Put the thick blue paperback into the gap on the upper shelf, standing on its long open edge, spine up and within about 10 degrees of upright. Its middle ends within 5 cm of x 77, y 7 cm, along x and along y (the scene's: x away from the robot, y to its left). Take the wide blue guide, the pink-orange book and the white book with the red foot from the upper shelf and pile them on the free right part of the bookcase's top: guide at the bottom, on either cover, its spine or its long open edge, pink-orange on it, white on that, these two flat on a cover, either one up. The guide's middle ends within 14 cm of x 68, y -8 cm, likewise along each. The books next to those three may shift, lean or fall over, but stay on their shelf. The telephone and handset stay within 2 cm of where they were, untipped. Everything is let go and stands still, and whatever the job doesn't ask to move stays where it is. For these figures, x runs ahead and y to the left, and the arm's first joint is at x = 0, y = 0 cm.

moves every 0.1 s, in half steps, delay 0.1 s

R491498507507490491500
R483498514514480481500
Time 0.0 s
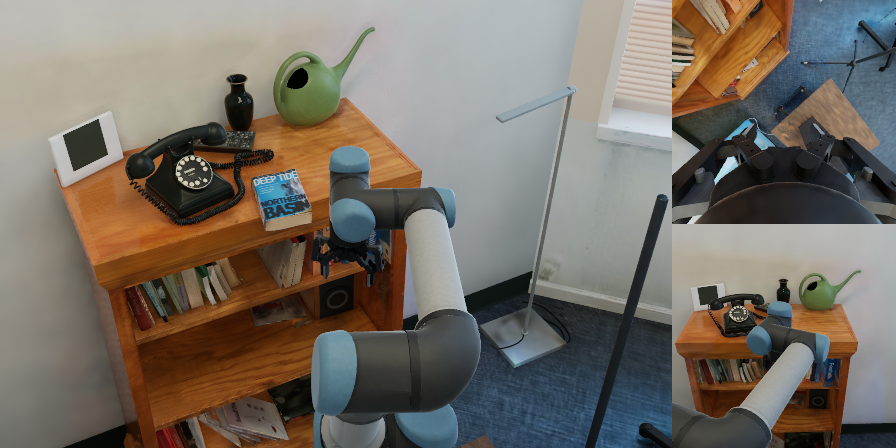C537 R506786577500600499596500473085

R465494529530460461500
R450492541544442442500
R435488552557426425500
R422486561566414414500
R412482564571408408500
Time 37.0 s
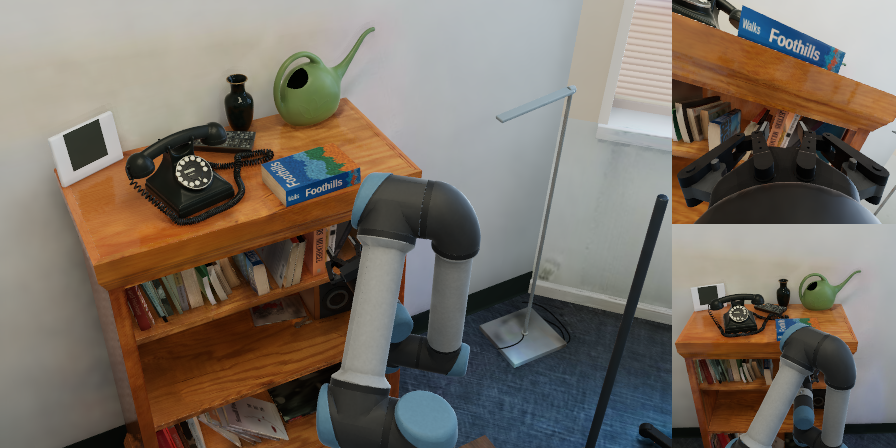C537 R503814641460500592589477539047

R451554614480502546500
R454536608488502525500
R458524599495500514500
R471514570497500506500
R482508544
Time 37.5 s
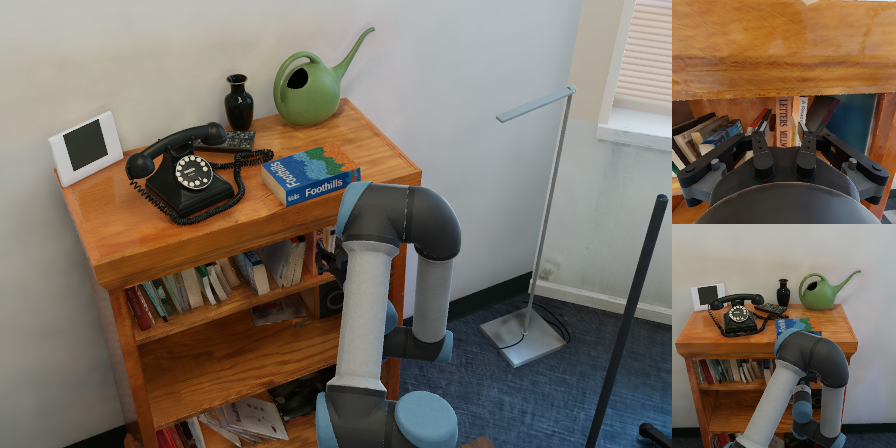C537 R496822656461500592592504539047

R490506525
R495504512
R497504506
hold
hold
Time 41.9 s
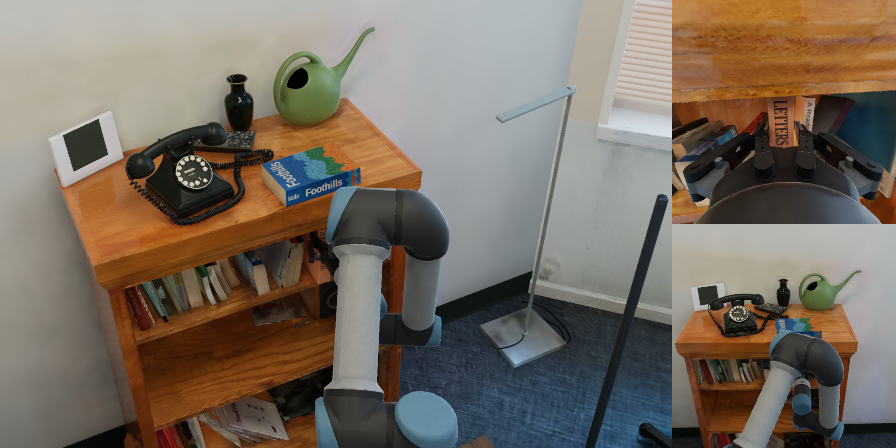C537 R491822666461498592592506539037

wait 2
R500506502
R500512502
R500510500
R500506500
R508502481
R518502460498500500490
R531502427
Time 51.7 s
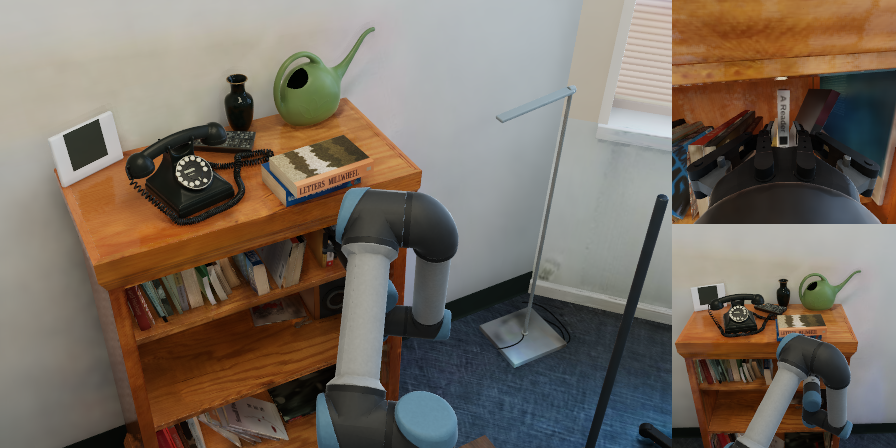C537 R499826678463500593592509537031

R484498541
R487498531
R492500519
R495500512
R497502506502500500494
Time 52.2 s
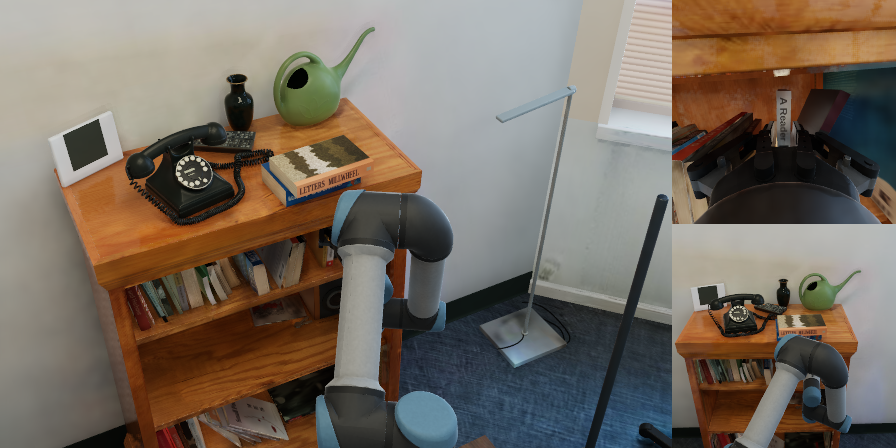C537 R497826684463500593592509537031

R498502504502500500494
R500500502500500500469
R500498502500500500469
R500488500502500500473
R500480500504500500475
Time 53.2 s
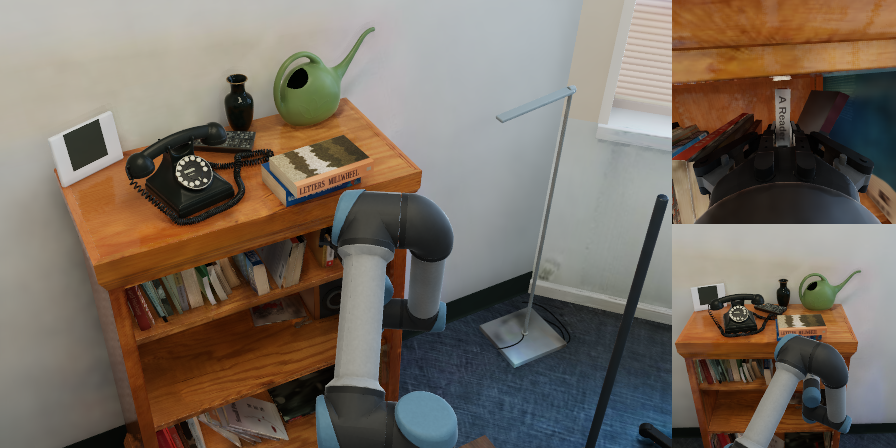C537 R497826682463499593592509537020

R526498440
R520498456
R513498471
R508494483
R505494490
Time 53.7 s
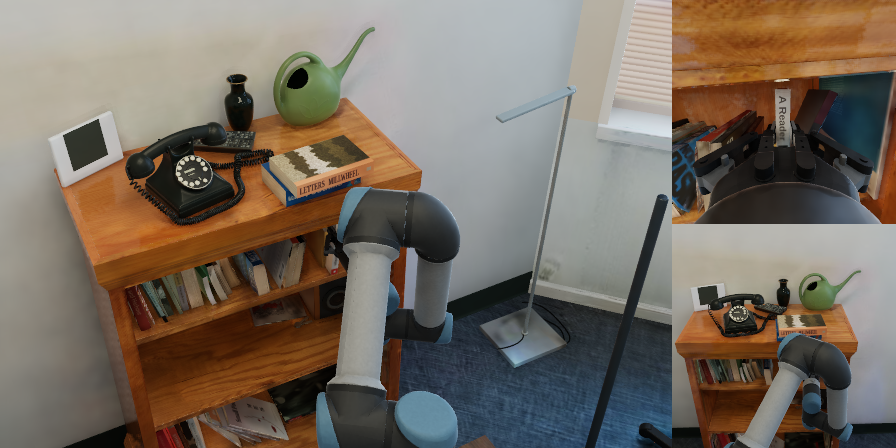C537 R500826675463500593592509537020

R505492494
R504492496
R502492498
R502494500
R500496500
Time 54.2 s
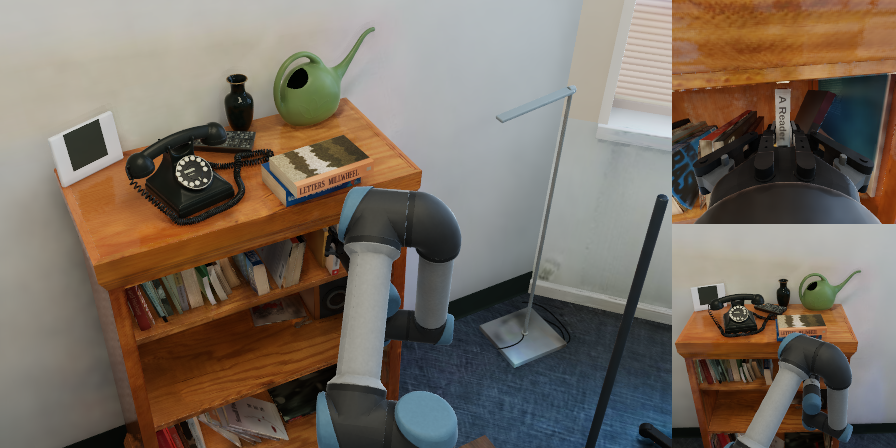C537 R501826674463499593592509537020

hold
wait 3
R508502481
R516502459
R529502428
R539500403
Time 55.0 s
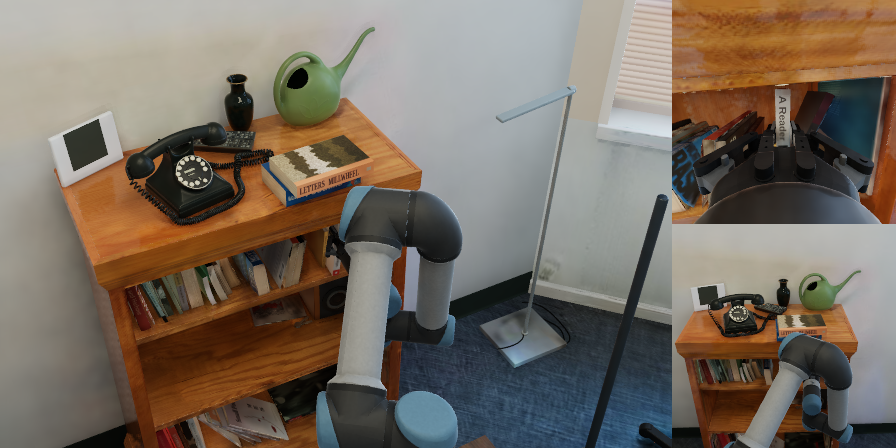C537 R502825672463499593592509537020

R547500382
R553500370
R555498363
R556498359
R558504351
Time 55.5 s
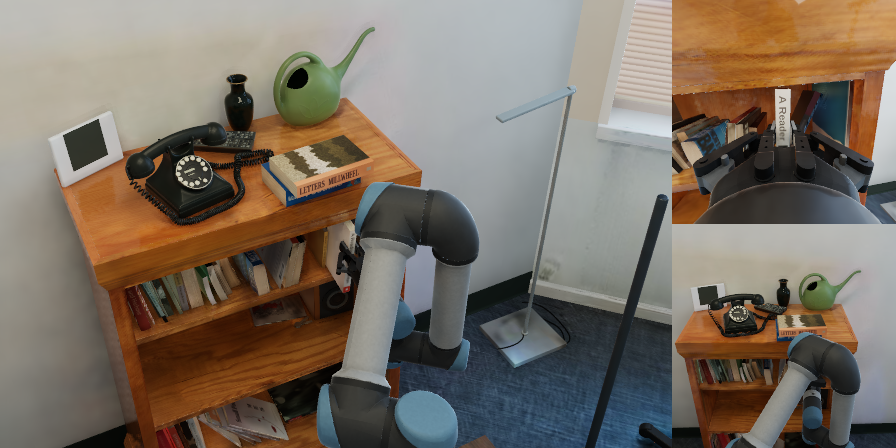C537 R509825655463499593592509537020

R561510345
R561514343502500498490
R559516345503500494490
R548492376514502477490
R537470405524504460490
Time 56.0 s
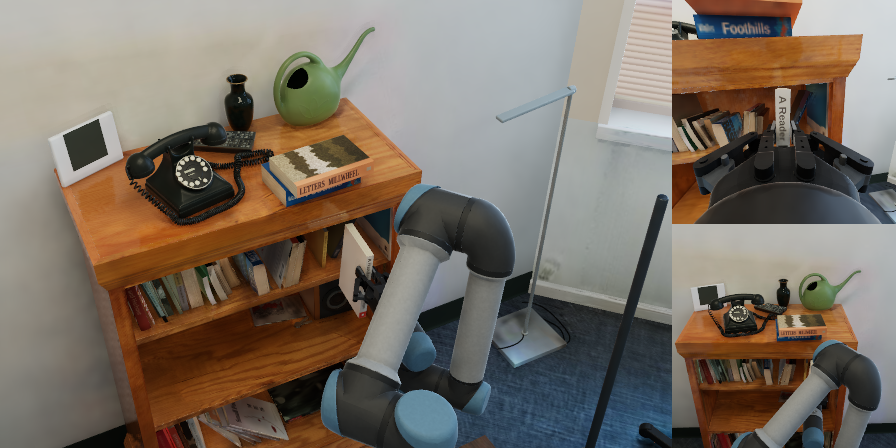C537 R518826632463498593592507537020

R529442432538504437490
R525422452550506420490
R522408462557506409490
R519398468559508403490
R515384471560508401490
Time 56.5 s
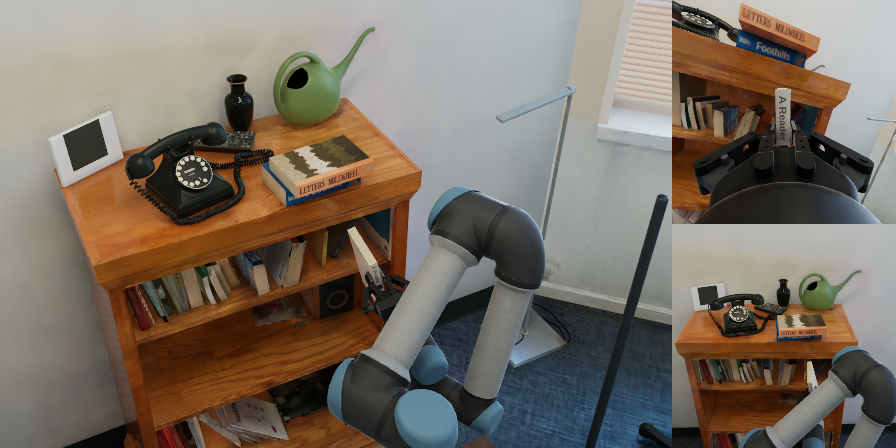C537 R523817621463491593590470533020

R511370473558510401490
R504350476553512403490
R498332478549512402490
R492312481545514406490
R488298483543516408490
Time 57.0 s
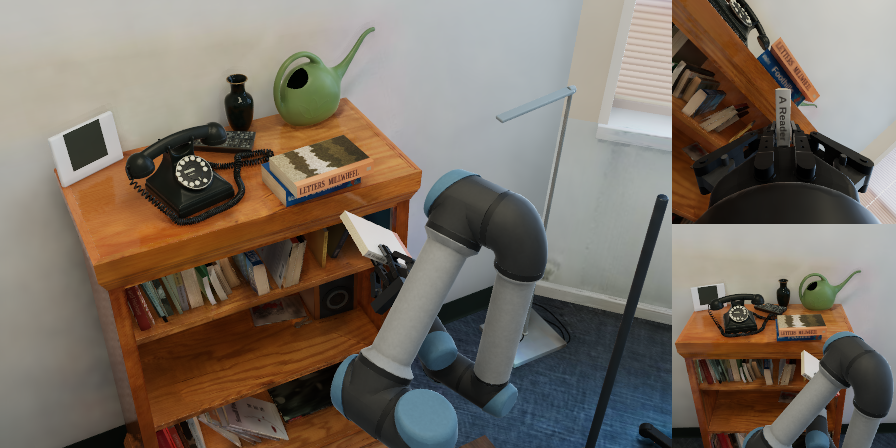C537 R525797618461483591562423513020

R483290484541516409490
R481286484541516411490
R467310491532512421490
R452334499523506432490
R416384520507494452490
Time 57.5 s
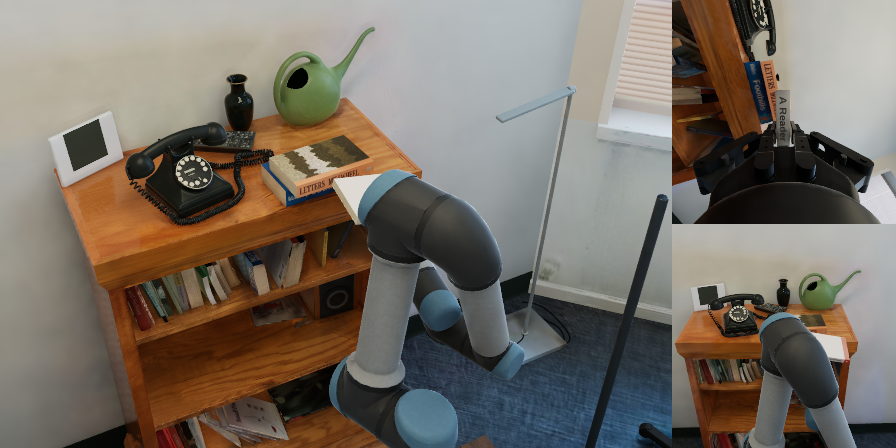C537 R522766616460483590521403491020

R386428541491484469490
R373472568484482482490
R369502588481484488490
R382518595485488493490
R398528597486492495490
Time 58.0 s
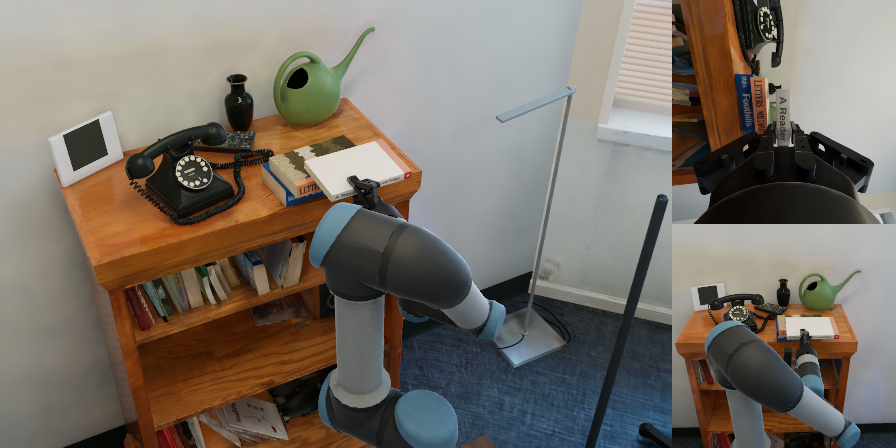C537 R507755622453492588505400493020

R422528585488496495490
R443526573488498495490
R463520553490500495490
R479514534494500495490
R488508521
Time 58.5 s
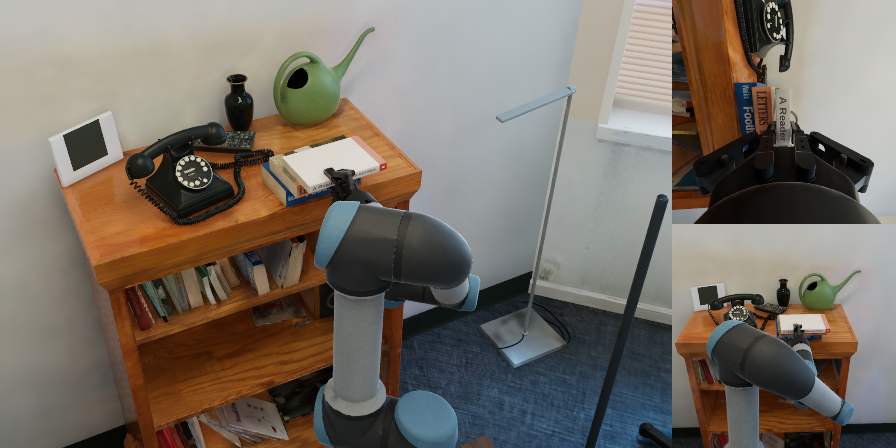C537 R496758634451498587502400500020

R495504512
R497502508
R497502506
R500502504
hold
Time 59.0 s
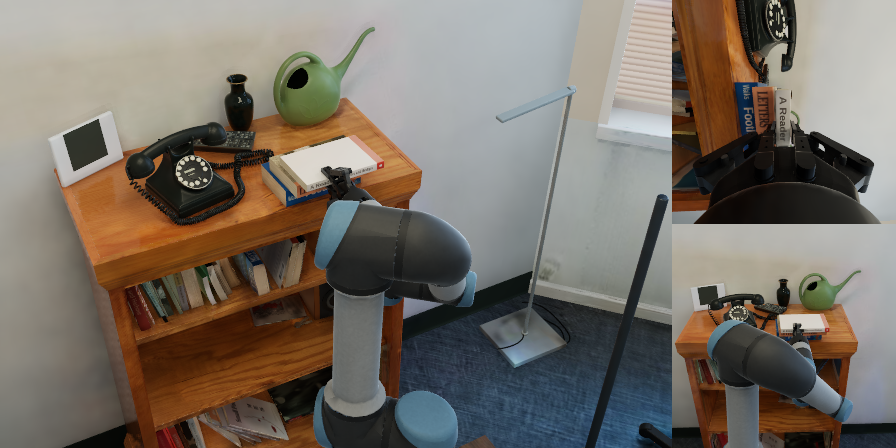C537 R495759636451500587501400500020

hold
hold
hold
R500504500500500500524
R500508500500500500524
R498510504500500500524
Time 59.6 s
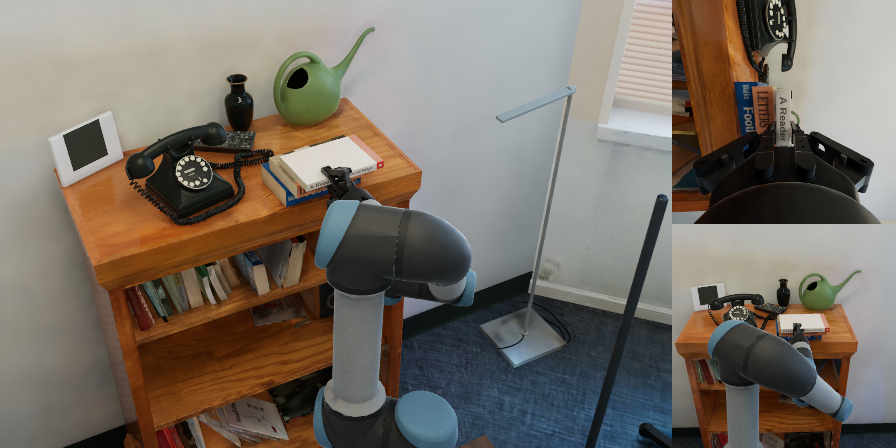C537 R495759636451500587501400500020

R495512510498500502524
R485508527498500502520
R478504542498500502505
R471500555
R466498563
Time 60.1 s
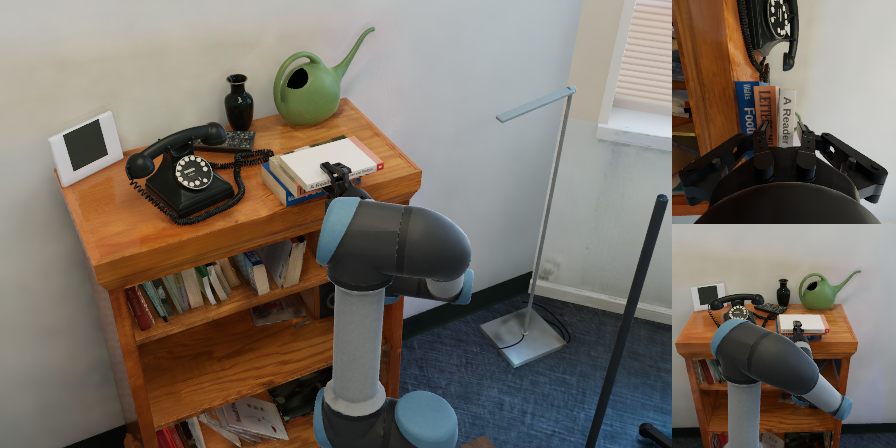C537 R494760639451500587501400501044

R471496555
R476494546
R485496531
R490496517
R510498481
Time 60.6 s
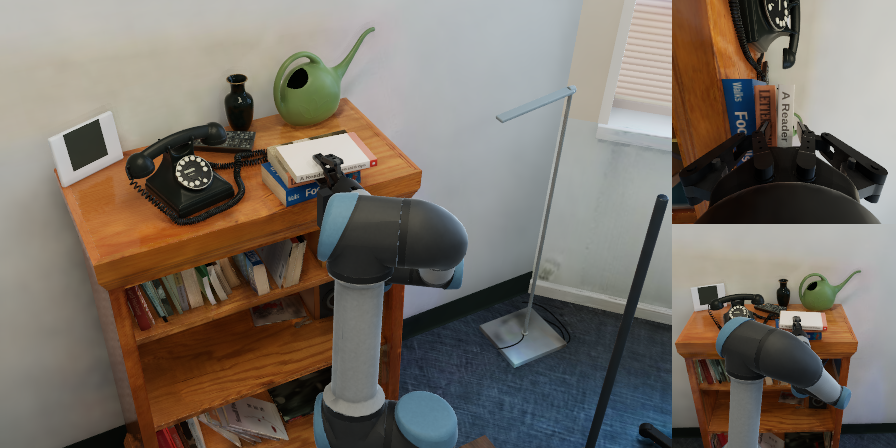C537 R490760647451500587502400501044

R527498450
R549498408
R566498376
R566498372
R562498377
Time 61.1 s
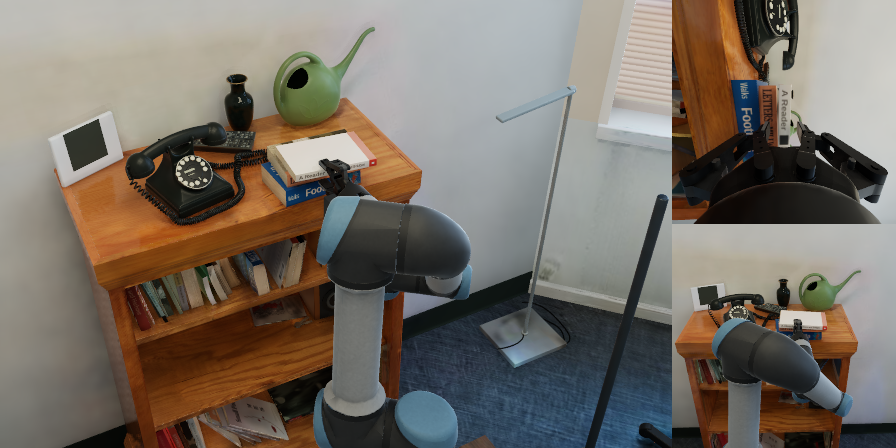C537 R494760639451500587502400501044

R543500410
R528500440
R515500465
R508500481
R503500488
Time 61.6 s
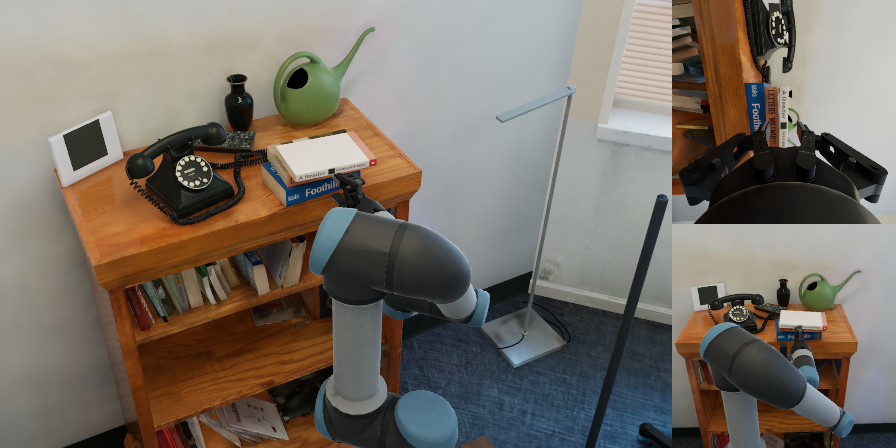C537 R501760626451500587502400501044

R501500492
R501500494
R500498498
R500498500
hold
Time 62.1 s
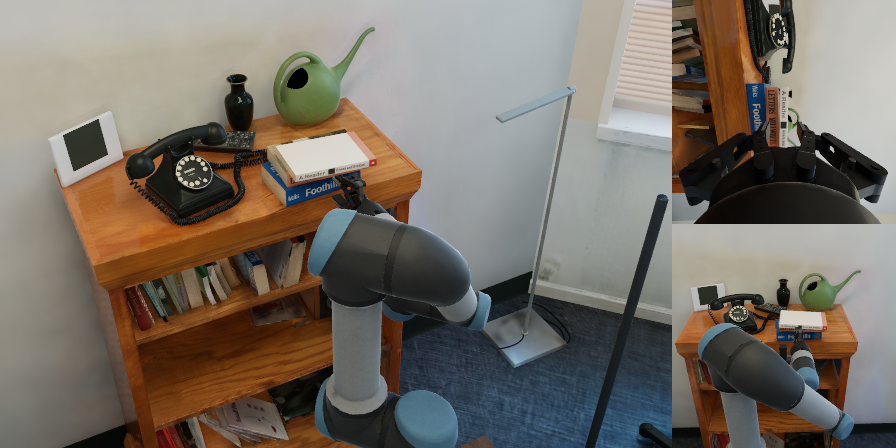C537 R501760625451500587502400501044

hold
hold
hold
hold
hold
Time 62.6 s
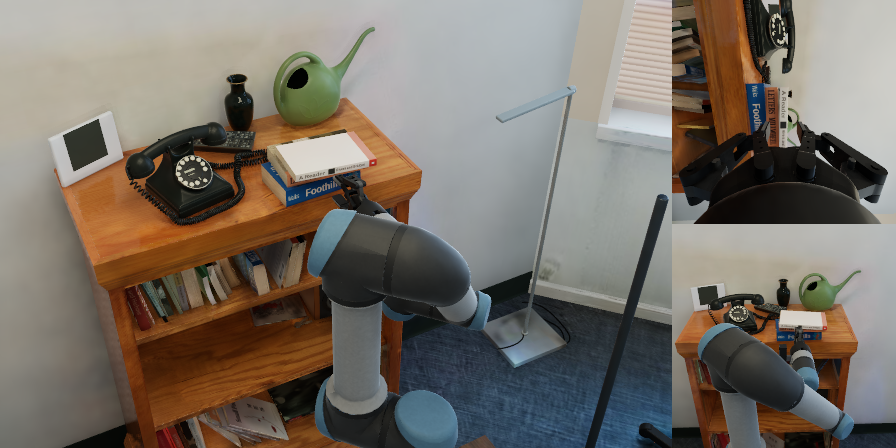C537 R501760625451500587502400501044

hold
hold
hold
hold
hold
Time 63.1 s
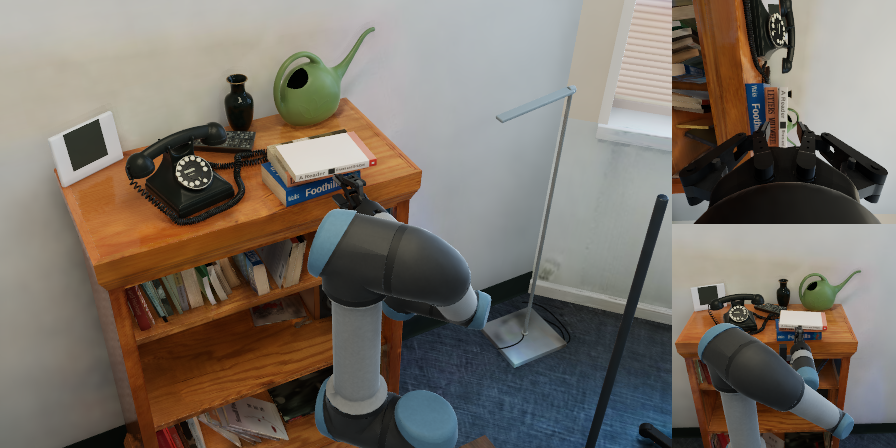C537 R501760625451500587502400501044

hold
hold
hold
hold
hold
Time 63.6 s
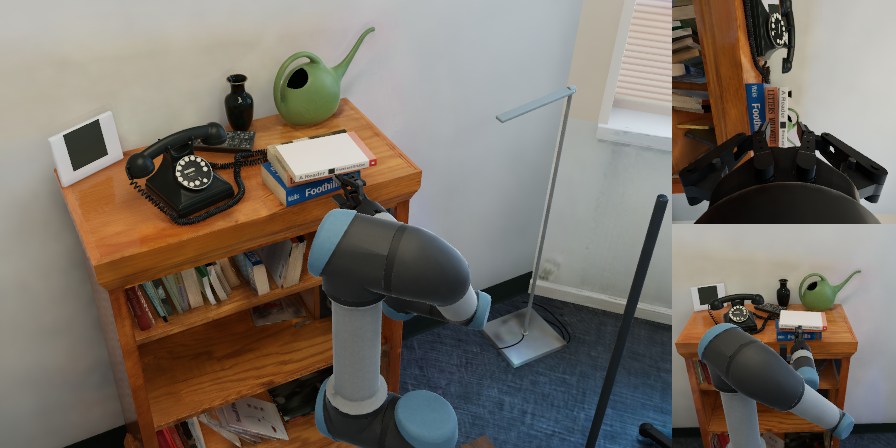C537 R501760625451500587502400501044

done
